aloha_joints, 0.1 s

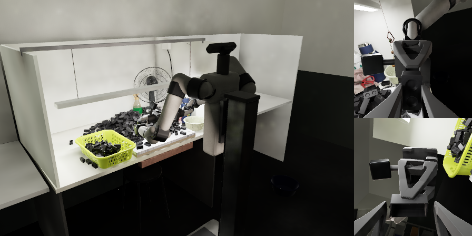R joints -35 32 -47 -68 84 48 -69, 447 -11 183, -1 99 15, 21 15 -97, 56. L joints -5 27 -18 -90 25 -23 -77, 448 9 187, -4 -100 4, -98 3 -21, 21. Camera -848 990 753, 72 -60 -34, -64 -77 0
[-0.088, 0.473, -0.306, -1.577, 0.441, -0.397, -1.346, 0.23, -0.611, 0.562, -0.824, -1.178, 1.468, 0.835, -1.201, 0.63]

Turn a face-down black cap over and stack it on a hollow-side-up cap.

[-0.088, 0.473, -0.306, -1.577, 0.441, -0.397, -1.346, 0.17, -0.611, 0.557, -0.824, -1.183, 1.458, 0.821, -1.203, 0.64]
